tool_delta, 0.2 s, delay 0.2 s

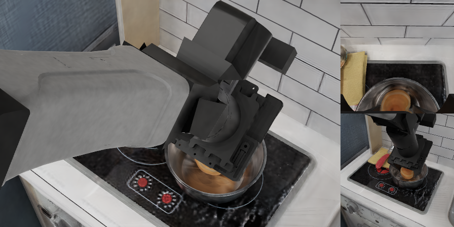R 55 571 340, 33 84 44, 81 -1 -59, 54. Camera 596, 0 82 58, 100 0 0

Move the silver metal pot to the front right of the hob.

R519495463489499494501
